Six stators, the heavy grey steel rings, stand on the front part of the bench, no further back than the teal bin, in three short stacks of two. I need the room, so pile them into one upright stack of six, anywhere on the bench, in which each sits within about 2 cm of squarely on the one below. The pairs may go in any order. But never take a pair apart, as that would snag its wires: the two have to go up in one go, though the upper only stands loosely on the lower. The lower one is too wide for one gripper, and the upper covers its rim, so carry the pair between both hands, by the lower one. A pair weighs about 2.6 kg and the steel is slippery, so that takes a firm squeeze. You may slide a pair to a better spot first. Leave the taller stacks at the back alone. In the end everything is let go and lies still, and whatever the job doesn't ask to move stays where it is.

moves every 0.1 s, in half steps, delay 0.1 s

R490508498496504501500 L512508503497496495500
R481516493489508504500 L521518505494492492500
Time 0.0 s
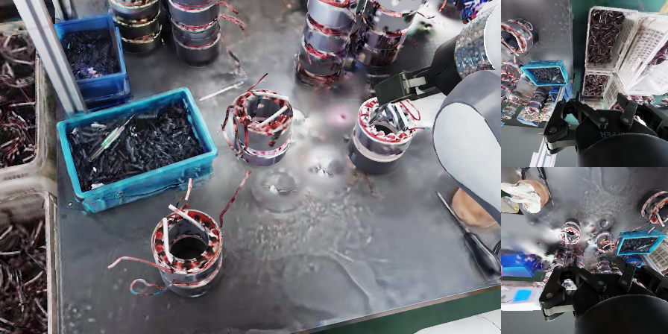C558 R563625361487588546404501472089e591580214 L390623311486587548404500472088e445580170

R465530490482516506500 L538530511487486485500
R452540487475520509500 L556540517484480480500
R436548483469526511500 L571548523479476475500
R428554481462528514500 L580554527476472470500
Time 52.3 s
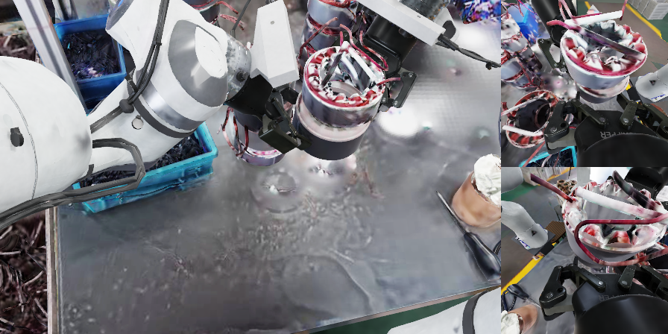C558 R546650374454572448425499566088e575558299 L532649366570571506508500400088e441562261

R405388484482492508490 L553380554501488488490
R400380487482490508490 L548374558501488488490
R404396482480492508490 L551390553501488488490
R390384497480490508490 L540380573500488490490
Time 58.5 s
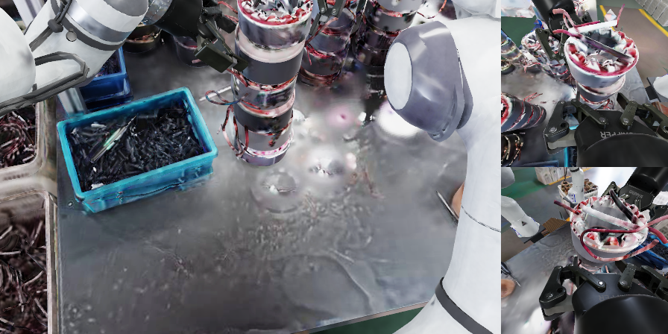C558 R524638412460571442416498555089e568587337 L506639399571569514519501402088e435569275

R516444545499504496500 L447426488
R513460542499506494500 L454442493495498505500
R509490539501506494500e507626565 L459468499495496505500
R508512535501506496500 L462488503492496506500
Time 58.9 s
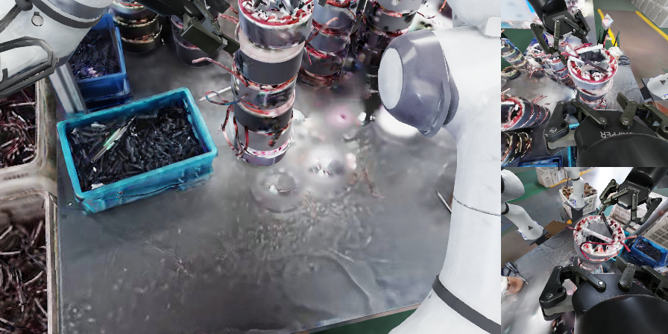C558 R526626414461571442416499555089e570596343 L503628396572568514517503402088e434566271

R508522529501506496500 L464500506492494506500
R507522522499506496500 L464504506492494506500
R508518518499506494500 L464504506492494506500
R509514514499506494500 L464504506494496507500
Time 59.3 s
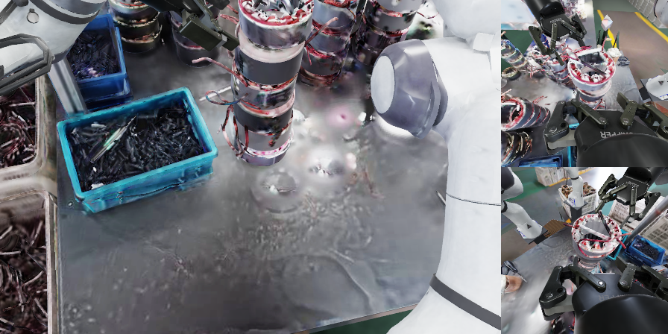C558 R526628416460571442417498555089e570603347 L503628396572568514518502402088e434566271

R509512514501504494500 L466504504494496507500
R507506514 L476502505496498507500
R507500512 L487502503
R506492510505500497500
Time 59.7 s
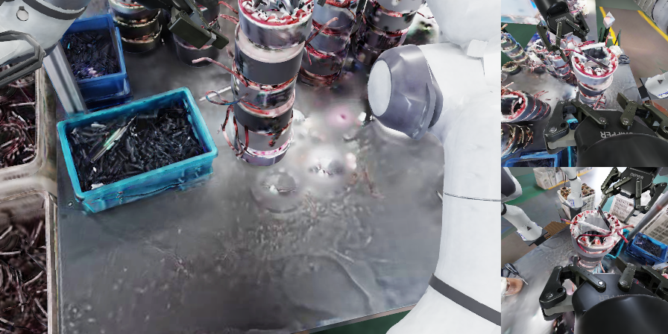C558 R526631417460570441418500557089e570606348 L498628397570571514520500402088e433566271

R503488505 L504502501
R501490502 L504504501
R500494500 L504504501
L506502501
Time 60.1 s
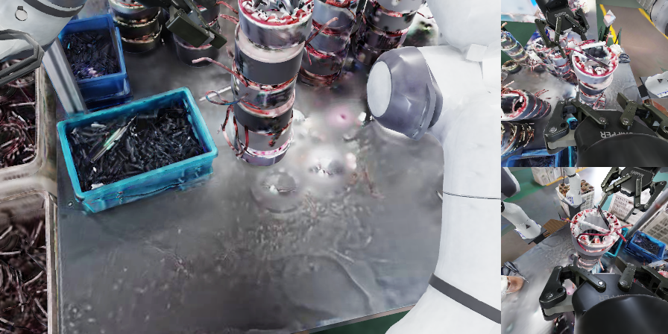C558 R527629418460572444418499557089e570607349 L498628397569571514520500402088e433566271

L506502501
L506502501
L504502501
L503502503
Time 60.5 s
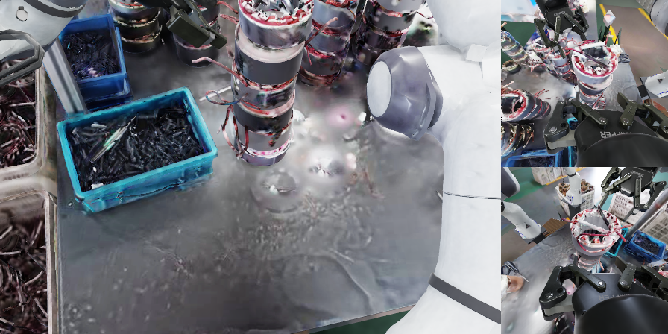C558 R527629418460572444418499557089e570607349 L499628397569571513519500402088e433566271

hold
hold
hold
hold
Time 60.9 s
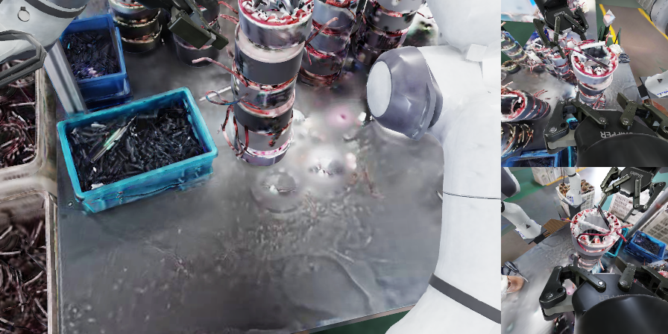C558 R527629418460572443418500557089e570607349 L499628397569571513519500402088e433566271

hold
hold
R500496502
R500496502
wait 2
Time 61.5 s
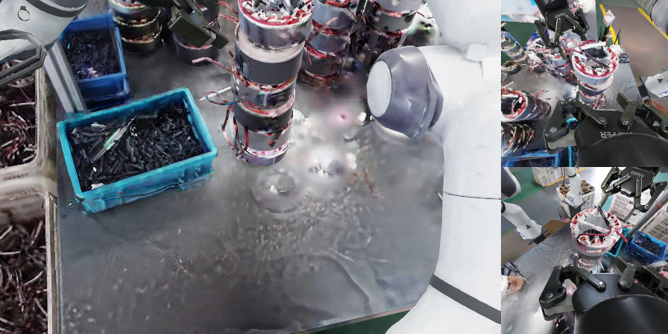C558 R527629418460572443418500557089e570607349 L499628397569571513519500402088e433566271

hold
hold
R501502504
R501502504
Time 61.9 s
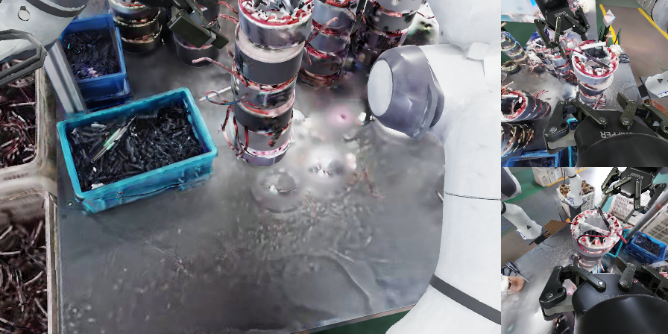C558 R527629417460572443418500557089e570606348 L499628397569571513519500402088e433566271

R501502504
R501502504
hold
hold
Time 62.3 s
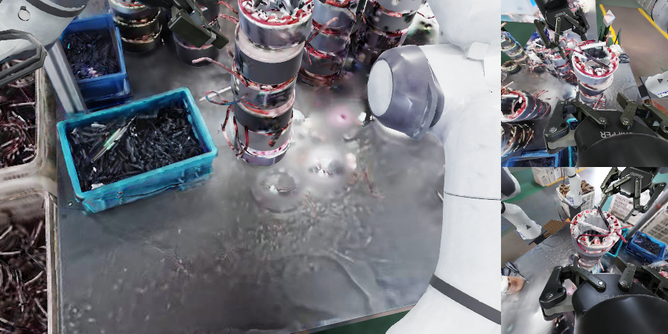C558 R526629418460572443418500557089e570606348 L499628397569571513519500402088e433566271

done
